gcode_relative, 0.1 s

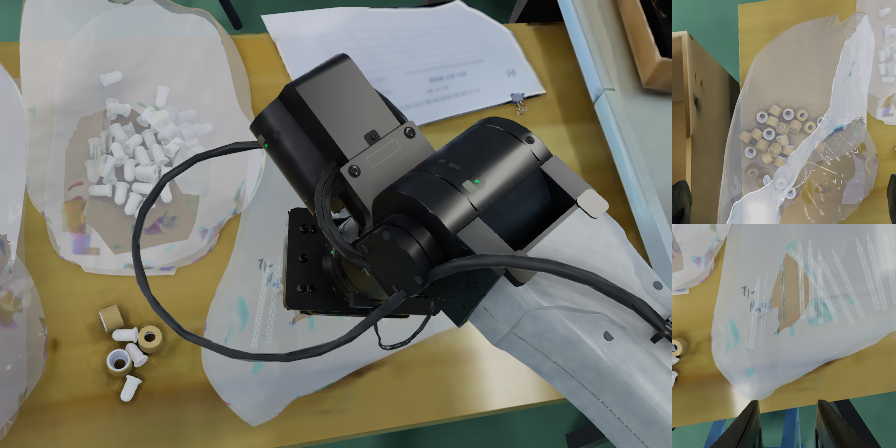R 226 -119 191, 30 0 -95, -6 -100 -2, 28. L 279 291 314, 50 -1 -87, -1 -100 0, 98. Camera 9 -5 707, 44 -20 -88, -9 -98 18

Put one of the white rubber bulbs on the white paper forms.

T1 G91 G1 X-5.3 Y26.3 Z-12.0 A1.0 B1.3 C-1.8 S26.5
